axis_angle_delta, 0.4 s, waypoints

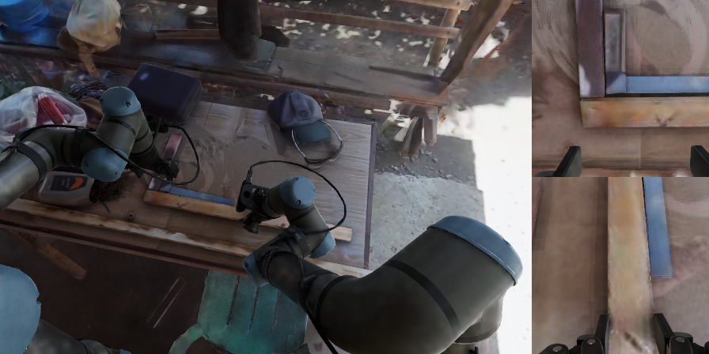R 504 55 28, 13 50 -85, 99 0 15, 41. L 509 313 145, 0 0 -100, 1 -100 0, 87. Camera 79 -97 992, 50 11 -86, 21 -98 0

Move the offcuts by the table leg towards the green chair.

right position: 0.2 0.1 0.0; rotation: -0.06 0.04 -1.00 0.4; gripper: 6.3
left position: 0.0 0.0 0.0; gripper: 8.7
